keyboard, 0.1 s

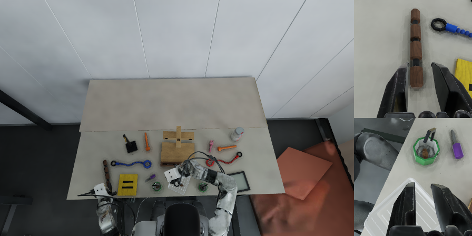R -25 1016 139, -56 78 -29, -42 3 91, 17. L -364 1052 127, -26 57 78, 95 -1 32, 22. Camera 1104, 1 90 44, 100 -1 0

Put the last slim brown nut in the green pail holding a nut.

R> d5 i1 e2 l3 L> x1
